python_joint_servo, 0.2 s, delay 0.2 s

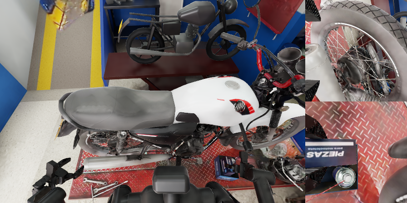R joints 46 -47 -46 -110 -65 62 5, 259 -552 203, 43 4 -90, -18 -98 -12, 51. L joints 30 36 76 -121 11 49 -92, 266 551 490, 72 -39 -57, -48 -88 1, 105. Camera -61 75 1482, 63 -3 -78, -6 -100 -1
right.servo_j([0.808, -0.829, -0.802, -1.914, -1.136, 1.086, 0.080])
right.gripper.move(0.051)
left.servo_j([0.519, 0.631, 1.333, -2.105, 0.200, 0.859, -1.599])
left.gripper.move(0.105)

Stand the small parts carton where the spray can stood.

right.servo_j([0.838, -0.674, -0.804, -2.230, -1.229, 1.184, -0.168])
right.gripper.move(0.040)
